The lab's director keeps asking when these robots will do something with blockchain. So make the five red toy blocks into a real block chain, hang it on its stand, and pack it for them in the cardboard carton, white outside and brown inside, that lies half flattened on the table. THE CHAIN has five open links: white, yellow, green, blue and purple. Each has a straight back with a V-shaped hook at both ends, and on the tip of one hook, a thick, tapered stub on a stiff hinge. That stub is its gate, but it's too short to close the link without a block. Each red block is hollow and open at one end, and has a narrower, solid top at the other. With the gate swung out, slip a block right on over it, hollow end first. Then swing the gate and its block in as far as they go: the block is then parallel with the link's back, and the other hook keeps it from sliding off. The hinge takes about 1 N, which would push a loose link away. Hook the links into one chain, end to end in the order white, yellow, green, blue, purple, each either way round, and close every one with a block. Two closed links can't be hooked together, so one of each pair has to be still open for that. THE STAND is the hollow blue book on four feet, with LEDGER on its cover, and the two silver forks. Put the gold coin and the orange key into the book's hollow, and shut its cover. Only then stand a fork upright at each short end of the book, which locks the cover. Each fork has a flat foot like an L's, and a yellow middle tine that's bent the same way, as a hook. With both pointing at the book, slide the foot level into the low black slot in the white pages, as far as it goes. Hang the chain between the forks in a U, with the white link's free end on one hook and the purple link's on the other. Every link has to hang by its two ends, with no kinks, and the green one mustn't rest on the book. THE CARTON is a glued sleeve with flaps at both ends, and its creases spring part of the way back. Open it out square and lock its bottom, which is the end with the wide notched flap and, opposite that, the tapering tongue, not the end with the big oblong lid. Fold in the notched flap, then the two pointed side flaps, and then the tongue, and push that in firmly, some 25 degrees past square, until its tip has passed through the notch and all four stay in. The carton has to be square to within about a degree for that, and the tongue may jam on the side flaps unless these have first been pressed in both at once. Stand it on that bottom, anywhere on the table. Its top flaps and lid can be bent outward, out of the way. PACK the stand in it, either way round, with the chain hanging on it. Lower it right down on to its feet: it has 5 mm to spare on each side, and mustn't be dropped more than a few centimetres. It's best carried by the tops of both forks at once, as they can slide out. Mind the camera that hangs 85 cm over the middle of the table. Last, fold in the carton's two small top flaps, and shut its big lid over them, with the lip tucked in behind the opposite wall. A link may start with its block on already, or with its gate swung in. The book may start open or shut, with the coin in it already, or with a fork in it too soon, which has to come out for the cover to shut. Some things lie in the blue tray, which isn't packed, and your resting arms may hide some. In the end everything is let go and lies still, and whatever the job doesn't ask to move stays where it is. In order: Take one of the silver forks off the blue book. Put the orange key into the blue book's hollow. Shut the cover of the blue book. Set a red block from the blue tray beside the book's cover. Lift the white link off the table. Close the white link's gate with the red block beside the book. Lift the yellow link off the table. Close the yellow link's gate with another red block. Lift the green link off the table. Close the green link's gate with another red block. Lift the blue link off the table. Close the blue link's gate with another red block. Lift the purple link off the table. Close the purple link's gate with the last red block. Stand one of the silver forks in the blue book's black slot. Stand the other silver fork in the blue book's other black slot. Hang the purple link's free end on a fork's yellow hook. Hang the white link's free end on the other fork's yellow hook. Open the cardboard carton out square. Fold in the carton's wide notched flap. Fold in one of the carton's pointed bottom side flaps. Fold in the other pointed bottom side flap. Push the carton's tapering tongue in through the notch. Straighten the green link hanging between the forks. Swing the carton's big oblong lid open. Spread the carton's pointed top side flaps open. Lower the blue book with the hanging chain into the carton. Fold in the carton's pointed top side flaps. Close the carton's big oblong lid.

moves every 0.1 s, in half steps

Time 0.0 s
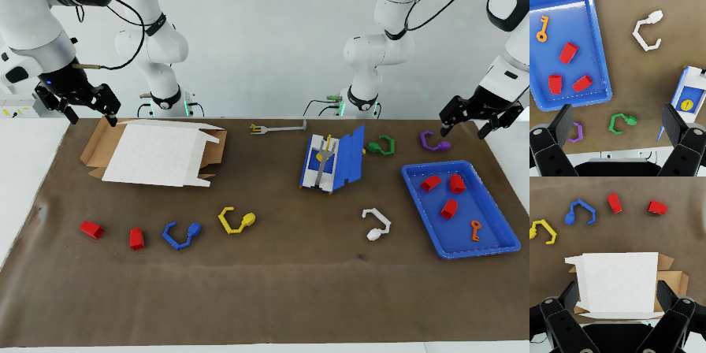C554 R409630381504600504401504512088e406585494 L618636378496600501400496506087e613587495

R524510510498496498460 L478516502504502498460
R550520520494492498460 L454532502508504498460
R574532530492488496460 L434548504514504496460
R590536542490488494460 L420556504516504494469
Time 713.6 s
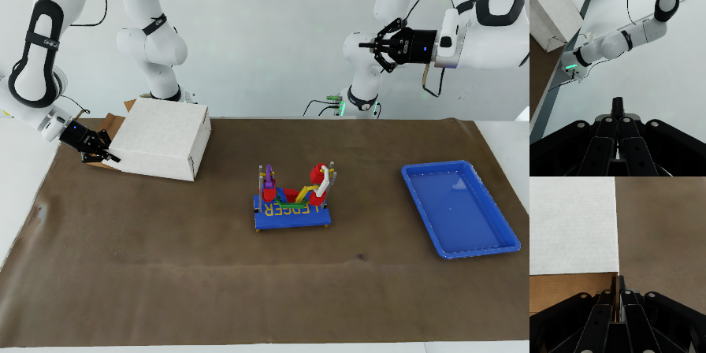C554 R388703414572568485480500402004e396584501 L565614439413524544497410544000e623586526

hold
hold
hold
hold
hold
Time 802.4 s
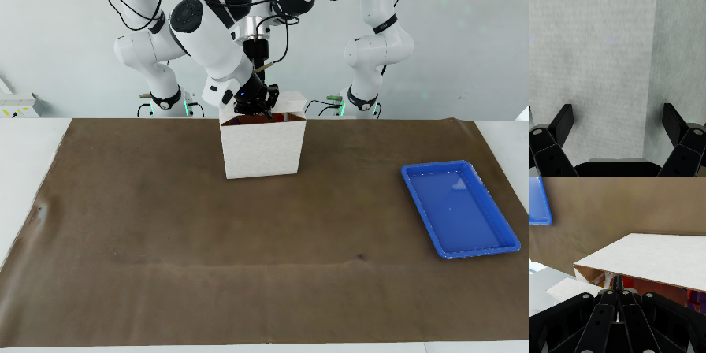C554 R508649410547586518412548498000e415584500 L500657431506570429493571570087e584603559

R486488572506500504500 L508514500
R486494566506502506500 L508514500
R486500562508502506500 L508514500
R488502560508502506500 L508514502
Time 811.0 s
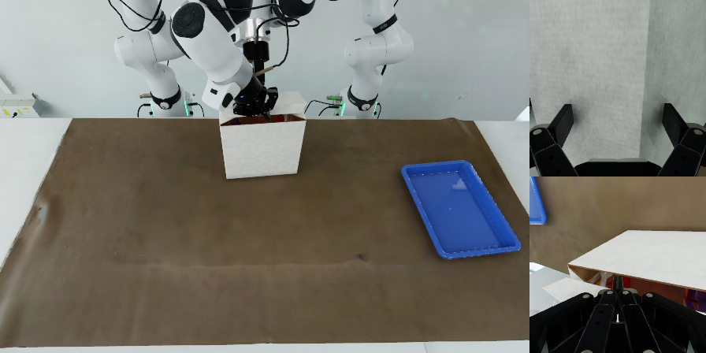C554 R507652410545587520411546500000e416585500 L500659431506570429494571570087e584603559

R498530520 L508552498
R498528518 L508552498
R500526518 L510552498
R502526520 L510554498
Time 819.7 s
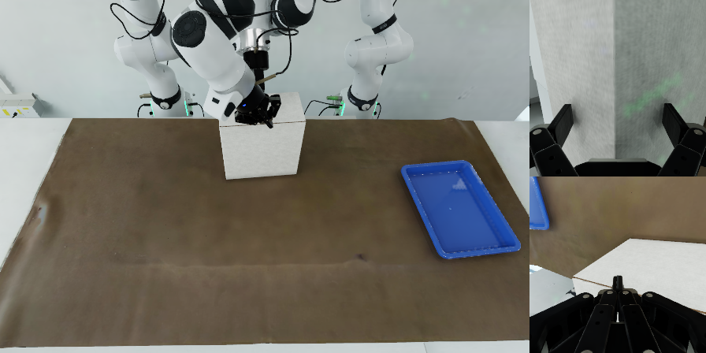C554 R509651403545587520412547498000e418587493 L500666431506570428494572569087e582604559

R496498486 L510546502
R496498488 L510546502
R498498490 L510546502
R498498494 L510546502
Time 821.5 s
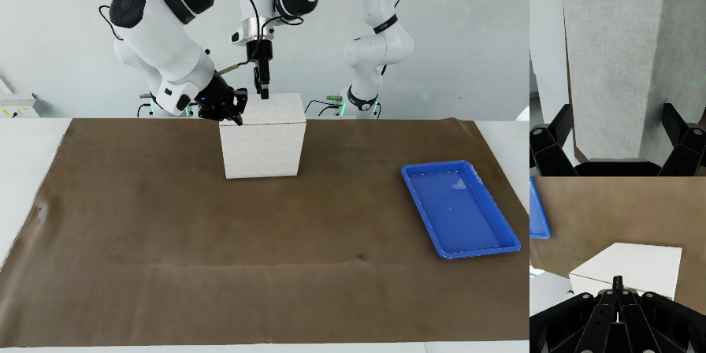C554 R487636390544587520411545502000e415588488 L504657431507571430491571570087e586603559

R422482462498494496500 L544436544
R422482462498494496500 L566440544
R428484464498494496500 L578446542
R440486468498494498500 L592454538496504496500
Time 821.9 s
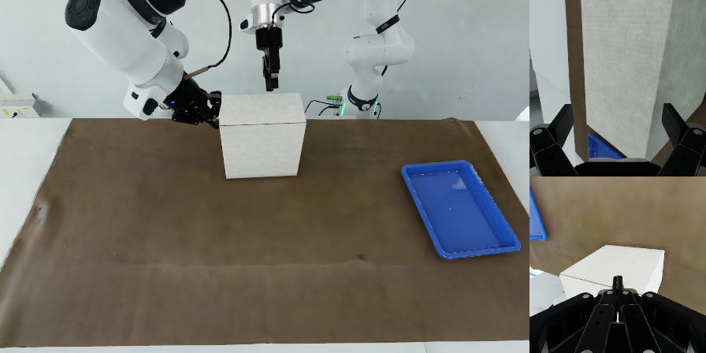C554 R474634385545587520411545503000e413588485 L511649434507572431491569572087e593602562

R450488472498492498500 L598460536496504496500
R458488476496492498500 L604462536
R472490482496492496500 L582470534
R486494488496494496500 L580470536
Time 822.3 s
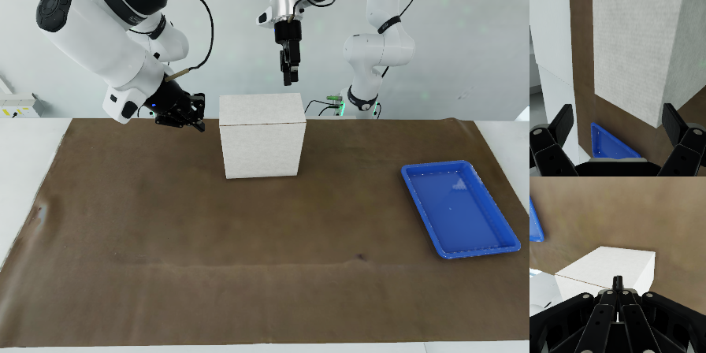C554 R467632382545587520411545502000e412589483 L524645435508571430492570571087e601605568

R496496494498494498500 L576472536
R502498498498494498500 L574472534
R504498498498494498500 L566474534
R504498498496494498500 L546482532
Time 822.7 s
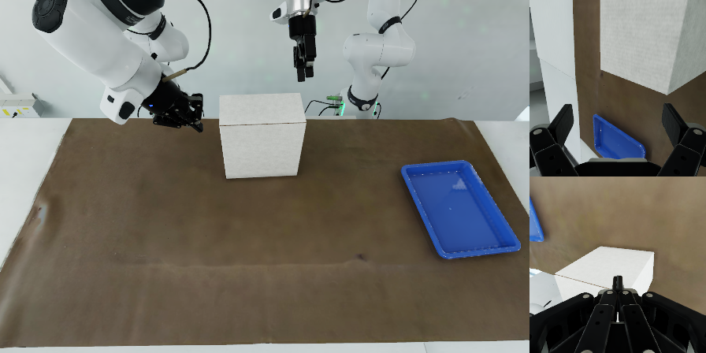C554 R467632381545587520411545502000e412589482 L534642435509571430492571570087e606608572

R504498498496494498500 L538484532
R504498500496494498500 L534486532
R504498500496494498500 L532486530
R504500500496494496500 L530486530
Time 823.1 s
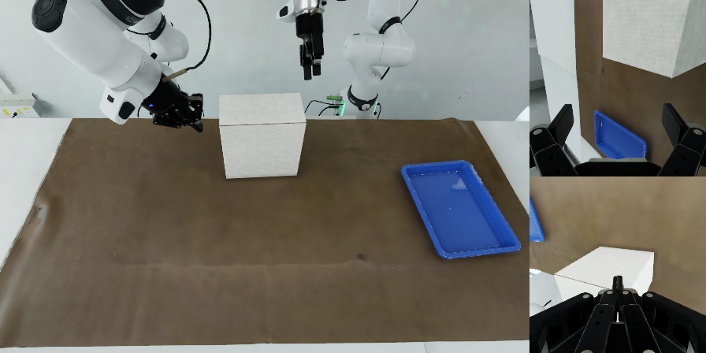C554 R467632381544587520411545502000e412590482 L538641436509571430491571570087e609610574

R504500500498494496500 L528486532
R504500500498494496500 L526488532
R504500500498494496500 L524488532
R504498500496494496500 L524488530
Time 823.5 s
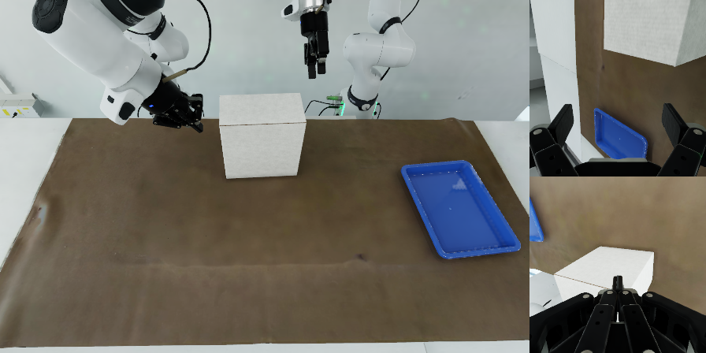C554 R467632381544587520411545502000e412590482 L541640436509571430491571570087e610611575

R504498500496494496500 L518488530
R504498500 L512490528
R504498500 L508492528
R504498500 L506492528
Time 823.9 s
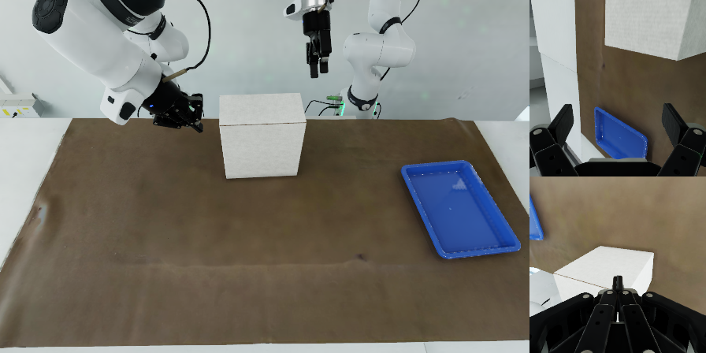C554 R467632381544587520411545500000e412590482 L543640436509571430491571570087e611612575

R504498500 L506492528
R504498500 L506492528
R504498500 L506492528
R504498500 L506492528
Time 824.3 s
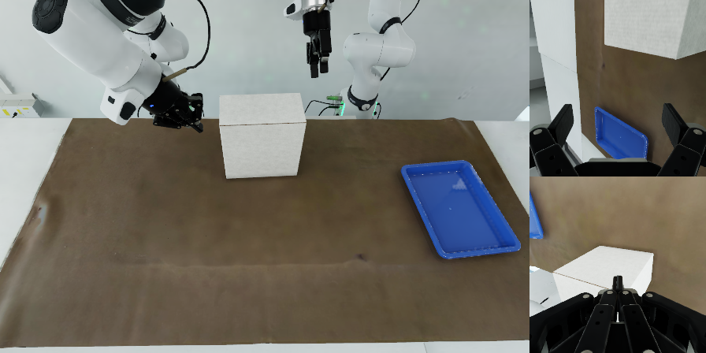C554 R467632381544587520411546499000e412590482 L543640437509571430492571570087e611612576

R504498500 L504494526
R504498500 L504496520
R504498500 L502498510
R504498502
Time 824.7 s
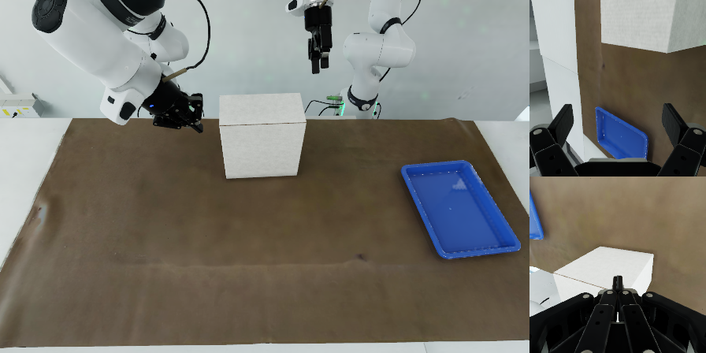C554 R467632381545587520411546499000e412590482 L544639440507570429494571570087e613615578

R504498502
R504498502 L496504498
R504498502 L496502498
R504498502 L496502498
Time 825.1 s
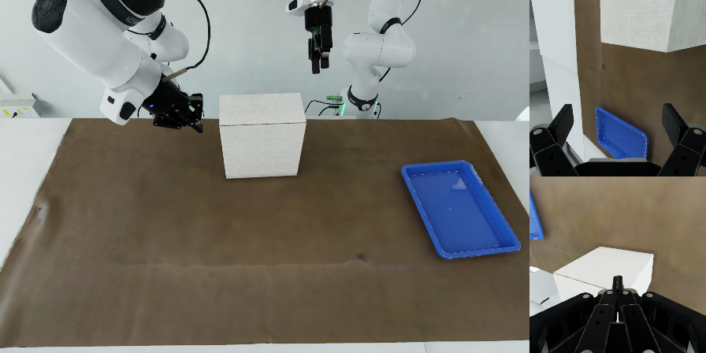C554 R467632381545587520411546499000e412590482 L544639440507570429494571570087e614615578

R504498502
R502498502
hold
hold
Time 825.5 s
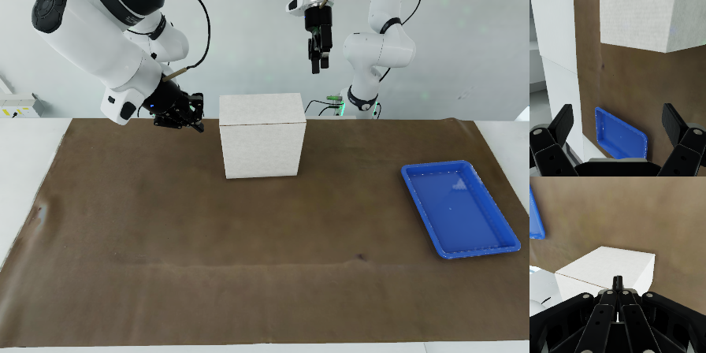C554 R467632381545587520411546499000e412590482 L544639440507571429494571570087e614615578

hold
R500500502500502500540
R500500502500500500540
R500500502500500502540
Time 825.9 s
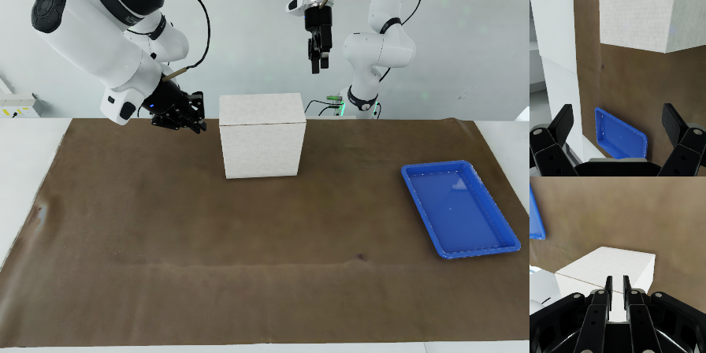C554 R467632381545587520412547499021e412590482 L544639440507571430494571570087e614615578

R500500504502500502540
R500500504502500502540
R500500504502500502540
R500500504502500502528
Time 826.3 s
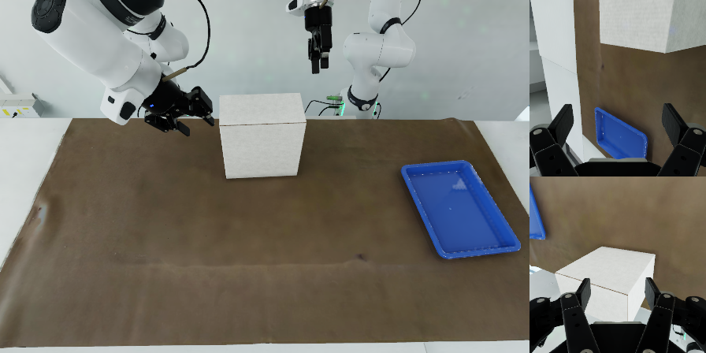C554 R467632381545587520412547499071e412590482 L544639440507571430494571570087e613615578

R500500502502500502515
hold
hold
hold
hold
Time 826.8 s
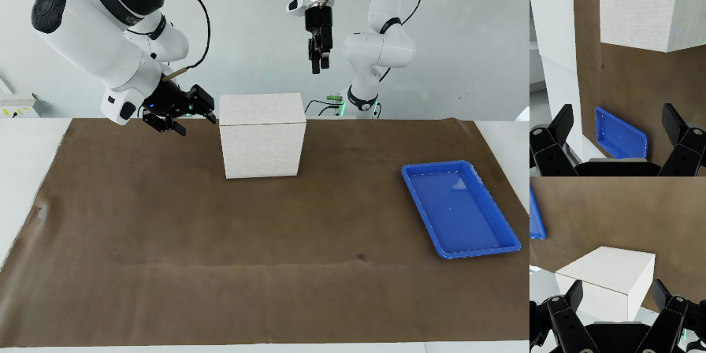C554 R467632381545587520412547499080e412590482 L544639440507571430494571570087e613615578

hold
hold
hold
hold
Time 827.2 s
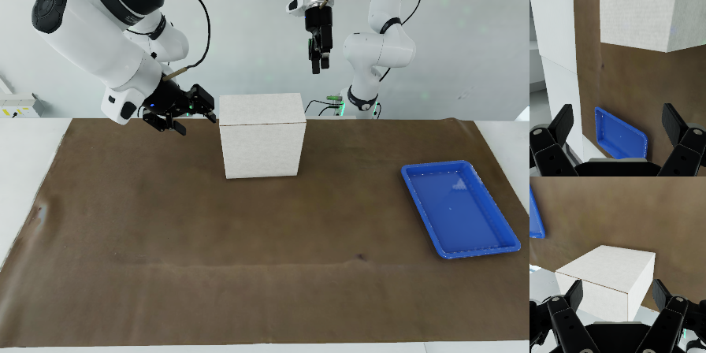C554 R467632382545587521411546499080e412590482 L544639440507571430494571570087e613615578

hold
hold
R498504498
R498504498
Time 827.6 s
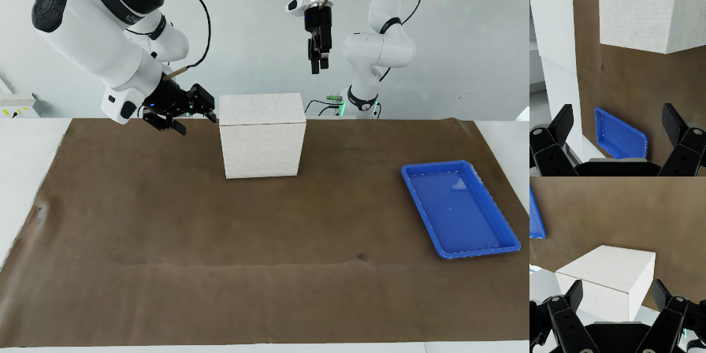C554 R468632382545587521411546499080e412590482 L543639440507571430494571571087e613615578

R498504498
hold
hold
hold
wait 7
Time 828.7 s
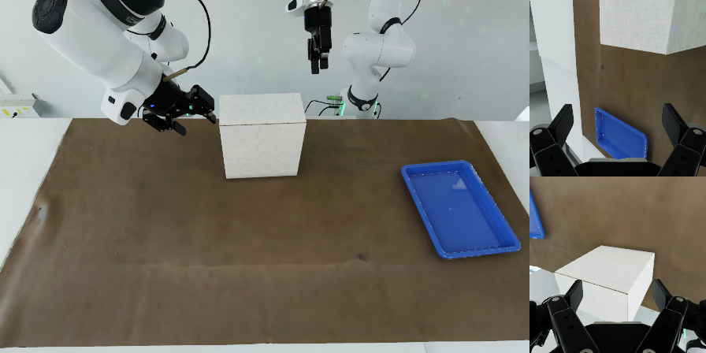C554 R467632381545587521411546499080e412590482 L543639440507571430494571571087e613614578

hold
hold
hold
hold
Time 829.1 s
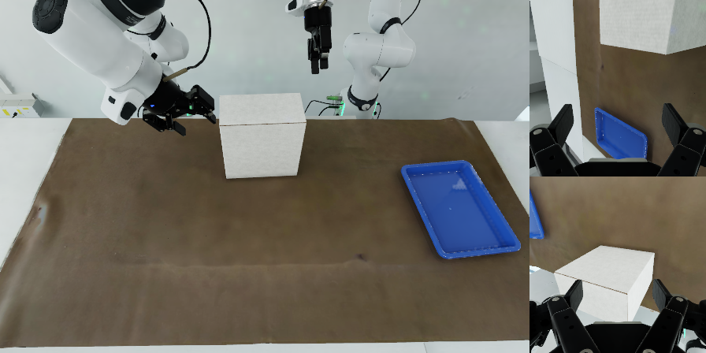C554 R467632381545587521411546499080e412590482 L543639440507571430494571571087e613614578

done
